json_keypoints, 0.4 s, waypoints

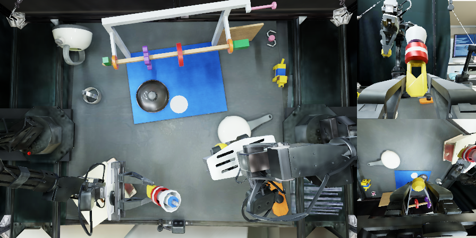R -35 -105 299, 0 24 -97, -29 93 23, 33. L -146 70 245, 0 -94 34, -100 0 -1, 32. Camera 3 -10 870, 6 1 -100, 0 -100 -1
{"right": {"points": [-34.1, -133.3, 415.4, -27.0, -129.6, 292.7, -42.4, -80.1, 304.9]}, "left": {"points": [-146.2, 182.5, 203.2, -172.3, 69.8, 244.3, -120.6, 69.8, 244.7]}}

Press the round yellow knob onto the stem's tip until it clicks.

{"right": {"points": [-144.7, -92.4, 512.0, -133.4, -45.3, 400.3, -155.9, -15.2, 418.5]}, "left": {"points": [-146.3, 182.4, 203.0, -166.5, 69.8, 244.4, -126.5, 69.9, 244.7]}}
